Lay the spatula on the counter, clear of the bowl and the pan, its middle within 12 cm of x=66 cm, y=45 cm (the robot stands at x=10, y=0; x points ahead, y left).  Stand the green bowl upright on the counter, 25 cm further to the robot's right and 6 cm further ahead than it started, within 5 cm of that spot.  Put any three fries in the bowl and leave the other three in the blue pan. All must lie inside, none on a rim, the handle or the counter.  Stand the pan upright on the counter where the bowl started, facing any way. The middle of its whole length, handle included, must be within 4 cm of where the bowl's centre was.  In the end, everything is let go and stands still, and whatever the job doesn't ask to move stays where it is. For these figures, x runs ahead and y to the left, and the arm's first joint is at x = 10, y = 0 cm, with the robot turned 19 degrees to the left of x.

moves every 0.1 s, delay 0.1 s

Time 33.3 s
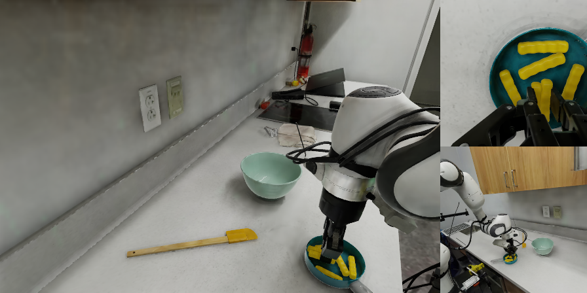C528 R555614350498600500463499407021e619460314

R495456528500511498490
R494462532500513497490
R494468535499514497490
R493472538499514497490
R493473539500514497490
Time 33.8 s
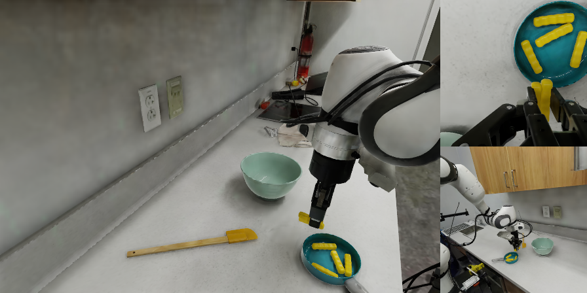C528 R551602361497600500452499412021e624458314

R492477541500515496490
R491480541499515496490
R489486543499515496490
R488491545499515496490
R487496545499516496490
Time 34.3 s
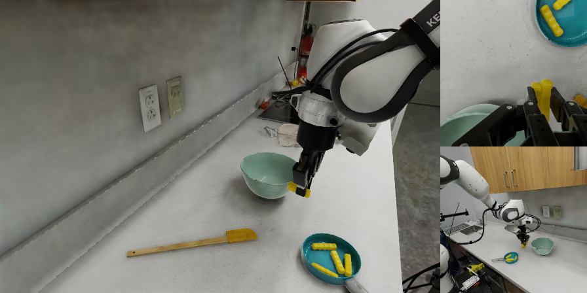C528 R546593378496600501438498421021e623459318

R486499545499516496490
R485501545499516496490
R484502545499516496490
R485507544498516496490
R485512543498516496490
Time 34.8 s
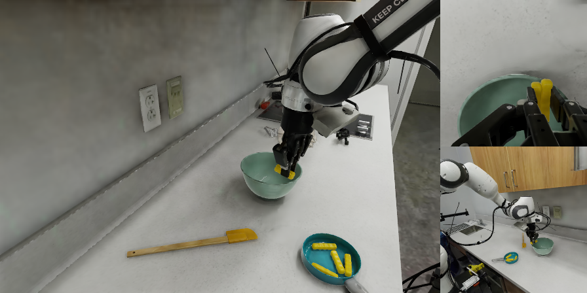C528 R542593393497600501427498431021e616465323

R487524537499513496490
R489531530499509497490
R492527519499506497490
R493527512499504497490
R493523508499502498490
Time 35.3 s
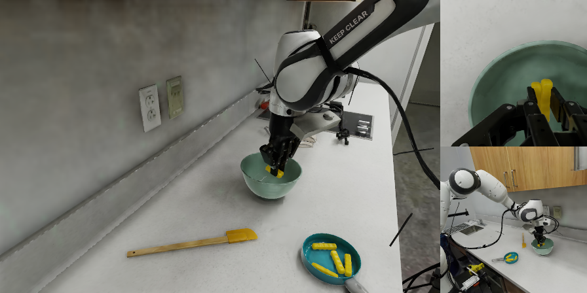C528 R539602404499600500420499439021e607473329

R493520506
R494517505
R495511505
R495509505
R495507504
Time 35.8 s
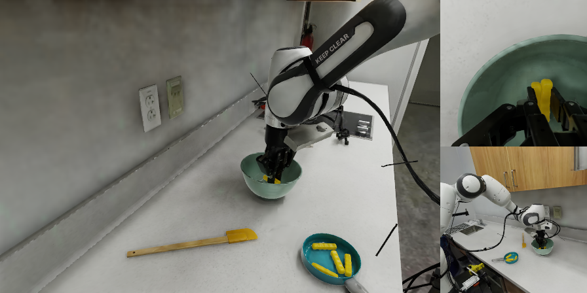C528 R538610406500600499420500440021e603479332

R495507504
R496507504
R496508504
R496508504
R496505504
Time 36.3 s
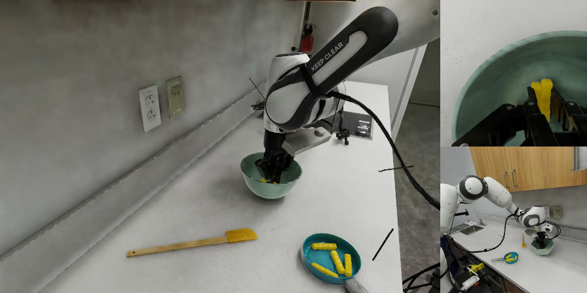C528 R537614406500600499419500441021e602481333

R496502503
R496499503
R496498502
R497497502
R497498501
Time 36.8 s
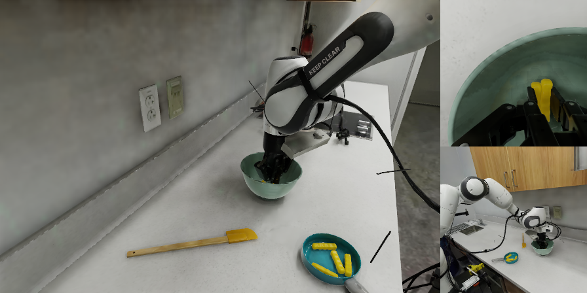C528 R537615407500600499419500441021e601482334

R498498501
hold
hold
hold
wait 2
R500500500500501500514
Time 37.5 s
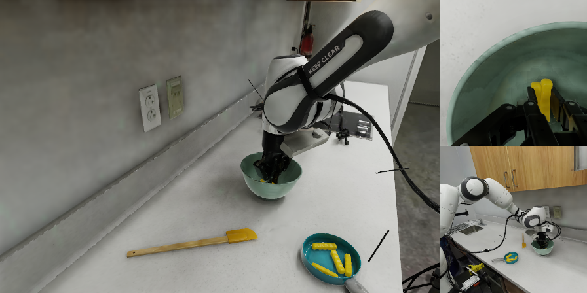C528 R536614407500600500420500441021e601482334

R500500500500501500514
R500500500500501500514
R500500499500501500508
hold
hold
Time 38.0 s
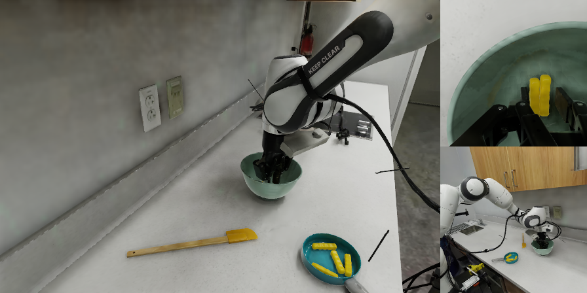C528 R536614407500600500420500441035e601482334

hold
hold
hold
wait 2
R501487498500503500500
R502475496500505500500
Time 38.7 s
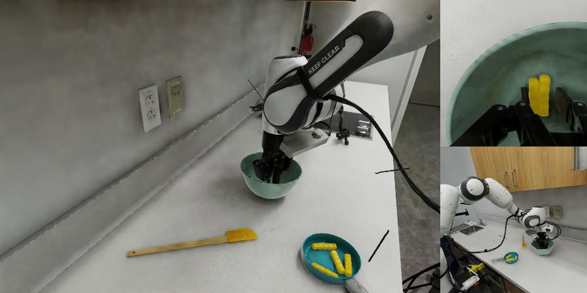C528 R536614407500600500419500442035e602481333

R504461493500508499500
R506450489500509499500
R512446480500511498500
R517448471500512498500
R524460460499512497500
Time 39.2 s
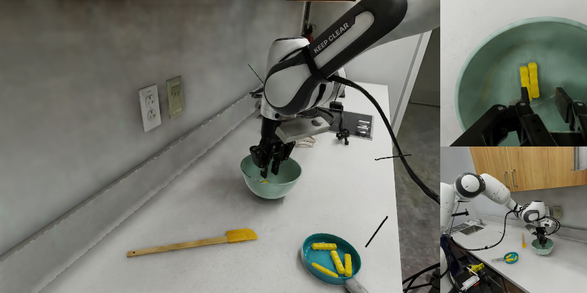C528 R534601406498600500412498453035e605476330

R529472452499512497500
R533483447499511497500
R534489445500511497500
R534493447501510498495
R532495448502510499495
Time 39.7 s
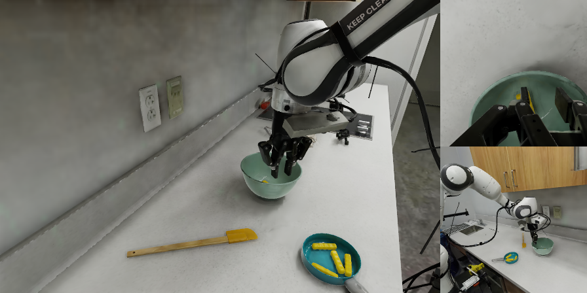C528 R540596390500600499406500467035e612467322

R533499450502510500495
R533501451501510500500
R534504452501510501500
R534506453501510501500
R533507454502510501500
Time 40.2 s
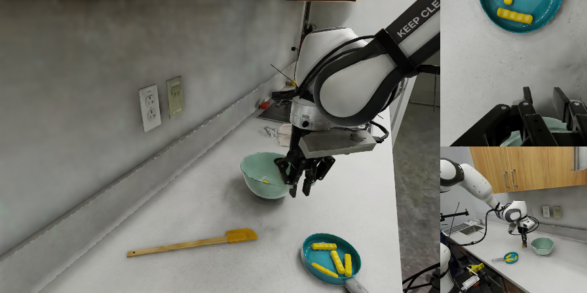C528 R548599374501600499402500481030e619461316

R533508455502510500500
R532509455501510500500
R531508457501509501500
R525504467501507501500
R522505473501505501500
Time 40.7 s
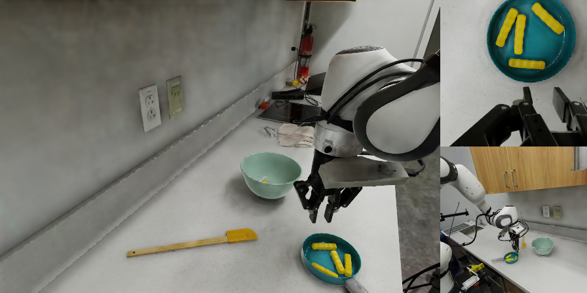C528 R556605360501600499400501494030e623458313

R519506477501504501500
R517507480501504501500
R515507481501503501500
R511504485
R508504488
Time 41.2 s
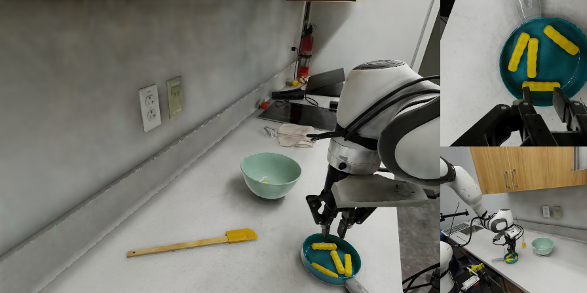C528 R561608354502600500400502500030e624457311

R506505491
R505506493
R505508494
R505510495
R505512496
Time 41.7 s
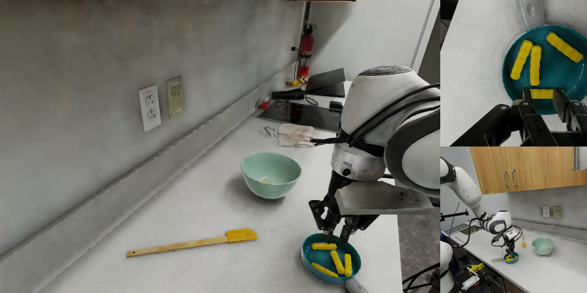C528 R561610353501600500400501501030e624457311

R505510497
R505507499
R505504500
R504502500
R504502500
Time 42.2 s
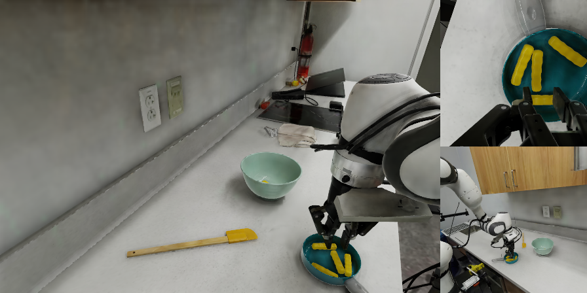C528 R561612352501600500400501502030e622458311

R504501500
R504502500
R504501499
R502501499
hold
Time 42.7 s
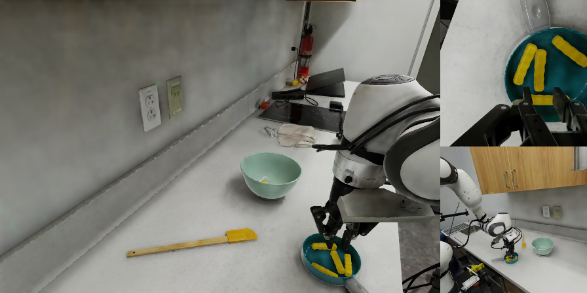C528 R562612352501600500400501500030e622458311

hold
hold
hold
hold
R499501498500501501488
R498503496500501501488
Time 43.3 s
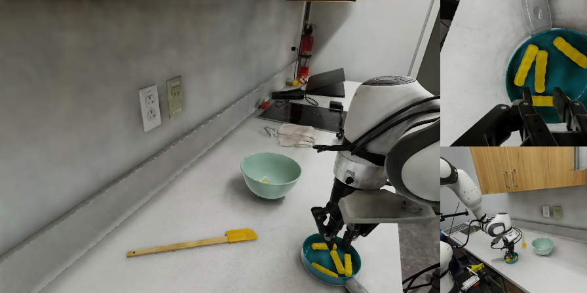C528 R562613352500600500400500500028e622458311

R498505496500500500489
R499506496
R499508498
R500509500
R500508501
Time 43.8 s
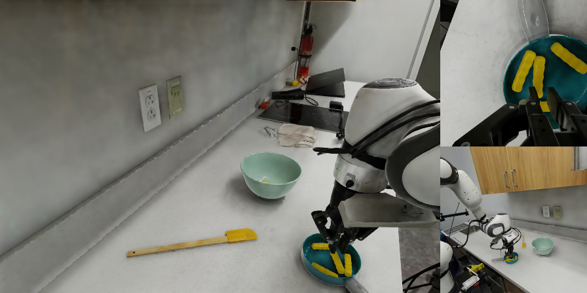C528 R562614350500600500400500500017e621459311

R500506502
R499504502
R499502502
R498502501
R498501501
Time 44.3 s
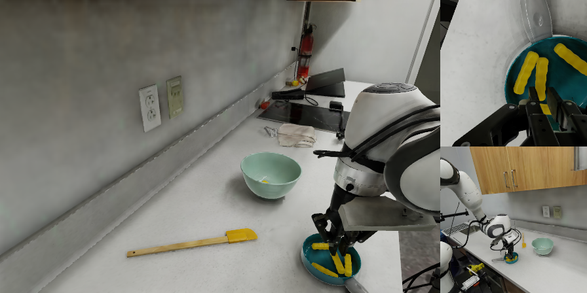C528 R562615350500600500400500500017e620459311

R498501501
R498500501
hold
hold
hold
hold
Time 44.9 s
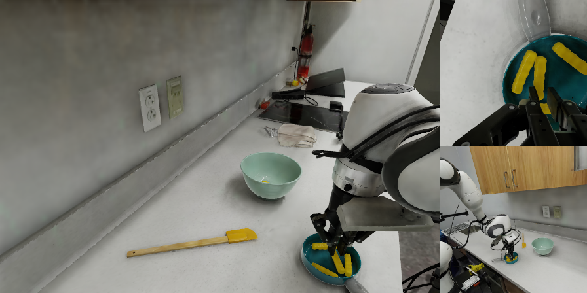C528 R562615351500600500400500500017e619460311

hold
R501502499
R500504499
R500506499
R500507500
R500508501
R500508501
R499506502
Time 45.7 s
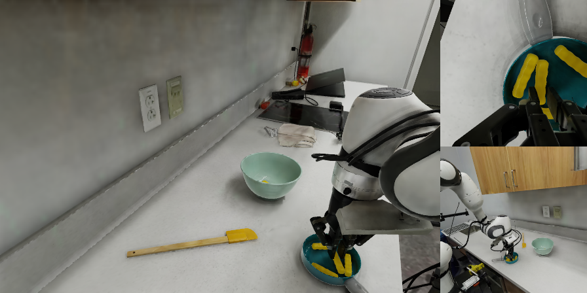C528 R562617350501600500400501500017e618461311

R499504501
R499502501
hold
hold
hold
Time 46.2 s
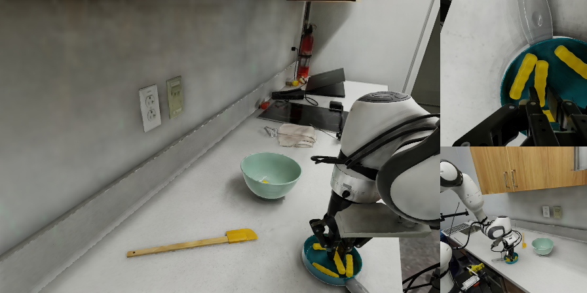C528 R562618350501600500400501500017e617461311

R500500501500500501483
R500500501500500501483
R501500500500500500485
R501500500500500500490
R501500499500500500490
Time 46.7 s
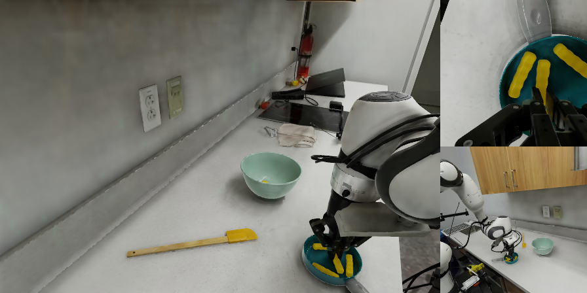C528 R561618351500600500400500500010e617461312

R501500499500500500490
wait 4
R501487501
R500475502
R497463509500497500490
R494454513500495499490
R491453519499491499490
R488457525498488499490
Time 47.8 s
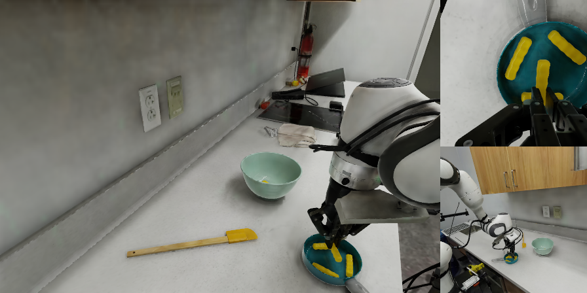C528 R559610355499600502400499494010e621459312

R486464531498485498490
R486469536499483498490
R486473540499482497490
R486474542499481497490
R486477543500481496490
